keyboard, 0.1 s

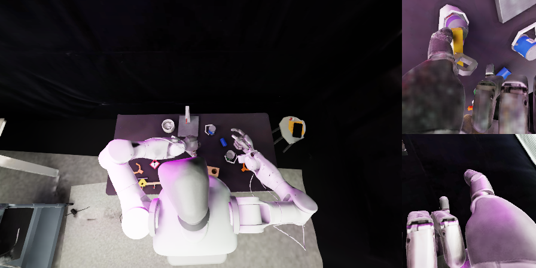R 208 1009 396, -87 -38 32, -7 -56 -83, 48, tips -46 -68 196, -43 -131 201, -24 -81 96, -2 -80 90, 17 -88 80. L -47 1160 379, -5 91 42, 94 -10 34, 78, tips -52 55 188, -54 151 194, -24 86 93, -4 87 86, 15 92 76. Camera 1267, 1 93 36, 100 -2 0

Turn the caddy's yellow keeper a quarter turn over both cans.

R> z2 L> z2
